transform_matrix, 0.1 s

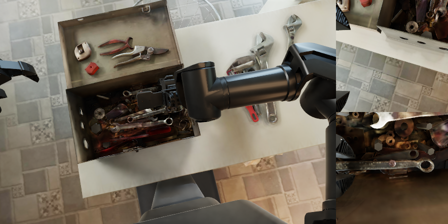R 422 -33 55, 39 22 -89, 92 -7 39, 26. L 468 373 221, 1 0 -100, -28 96 0, 93. Camera 227 -16 772, 14 -3 -99, -21 -98 0
right matrix: -0.028 0.918 0.394 0.422 0.972 -0.067 0.225 -0.033 0.233 0.390 -0.891 0.055; gripper: 0.026
left matrix: -0.961 -0.275 0.006 0.468 -0.275 0.961 0.002 0.373 -0.007 0.000 -1.000 0.221; gripper: 0.093

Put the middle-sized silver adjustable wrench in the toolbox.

right matrix: -0.027 0.917 0.398 0.420 0.973 -0.068 0.222 -0.035 0.231 0.393 -0.890 0.061
left matrix: -0.961 -0.276 0.006 0.468 -0.276 0.961 0.001 0.372 -0.006 -0.001 -1.000 0.221
